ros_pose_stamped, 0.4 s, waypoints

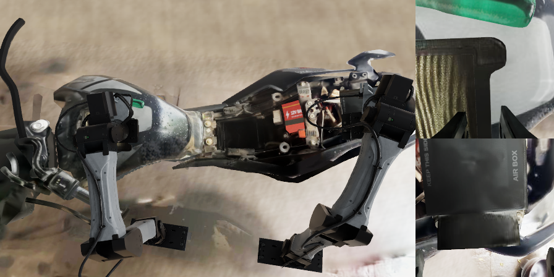R 364 -370 1044, 31 -31 -90, 4 -94 33, 96. L 292 317 1020, 41 15 -90, 12 -99 -11, 27. Camera 30 -32 1821, 30 12 -95, 14 -99 -8
right_pose: {position: {x: 0.3638, y: -0.3698, z: 1.0440}, orientation: {x: 0.974, y: 0.043, z: 0.150, w: 0.163}}
right_gripper: {position: 0.0960}
left_pose: {position: {x: 0.2916, y: 0.3173, z: 1.0204}, orientation: {x: -0.973, y: -0.049, z: -0.216, w: 0.066}}
left_gripper: {position: 0.0268}

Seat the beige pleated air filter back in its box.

right_pose: {position: {x: 0.3638, y: -0.3697, z: 1.0441}, orientation: {x: 0.974, y: 0.043, z: 0.150, w: 0.163}}
right_gripper: {position: 0.0964}
left_pose: {position: {x: 0.2867, y: 0.3179, z: 1.0135}, orientation: {x: -0.976, y: -0.054, z: -0.204, w: 0.058}}
left_gripper: {position: 0.0000}
